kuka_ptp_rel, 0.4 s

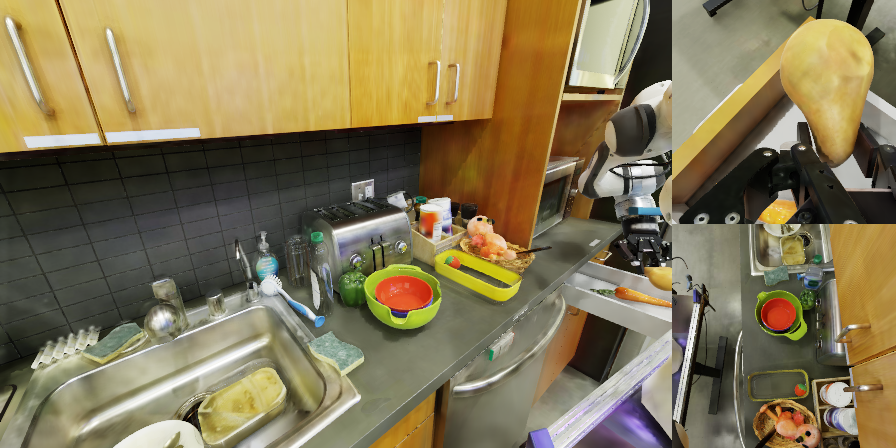R joints -48 62 -20 -69 4 93 -23, 219 -534 168, -47 41 -78, 68 73 -3, 35. Camera -16 584 630, 85 -39 -35, -44 -90 -6

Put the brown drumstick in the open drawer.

PTP_REL {A1 -1.34, A2 6.28, A3 1.00, A4 5.41, A5 0.45, A6 0.93, A7 0.72}
GRIP(0.0)
